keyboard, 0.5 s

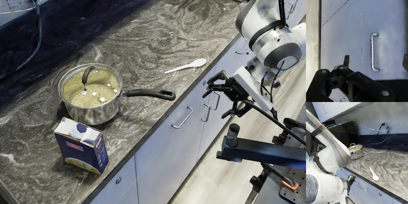R 188 731 631, -63 77 -6, -69 -53 49, 85. Camera 699, 0 75 67, 100 0 0

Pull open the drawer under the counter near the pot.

> a18 f43 w2 j1
